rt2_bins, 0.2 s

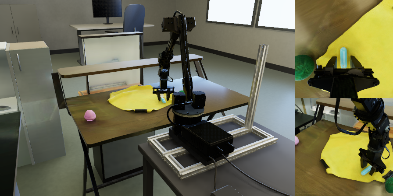R 325 -118 16, 1 0 -100, 39 92 1, 33. Camera -509 419 430, 81 -44 -39, -48 -88 0

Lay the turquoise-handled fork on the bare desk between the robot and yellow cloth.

0 128 128 128 128 128 128 108
